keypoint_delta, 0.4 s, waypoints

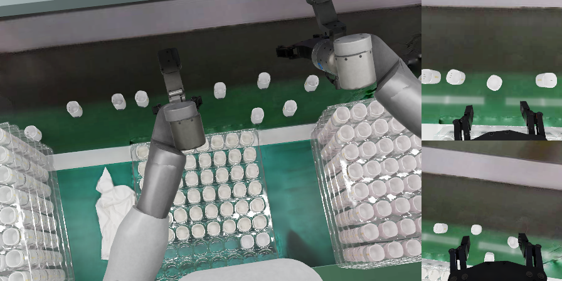R 186 935 465, -18 83 53, 95 1 31, 72. L -78 1059 377, -11 87 49, 97 0 23, 72. Camera 1160, 0 96 26, 100 0 0

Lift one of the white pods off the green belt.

L499514508475500494526500506
